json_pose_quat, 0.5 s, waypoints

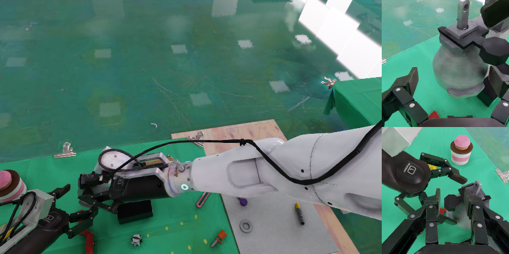R 509 102 225, 28 82 -49, 95 -32 0, 35. L 544 127 146, 76 -50 -42, -56 -83 -2, 96. Camera 220 -48 763, 63 -19 -75, -20 -98 7
{"right": {"position": [0.509, 0.102, 0.225], "rotation": [0.292, -0.701, -0.505, -0.410], "gripper": 0.035}, "left": {"position": [0.544, 0.127, 0.146], "rotation": [0.151, 0.804, -0.250, 0.518], "gripper": 0.096}}

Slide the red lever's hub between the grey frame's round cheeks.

{"right": {"position": [0.503, 0.076, 0.240], "rotation": [0.289, -0.702, -0.505, -0.410]}, "left": {"position": [0.513, 0.156, 0.137], "rotation": [0.182, 0.853, -0.194, 0.448], "gripper": 0.092}}
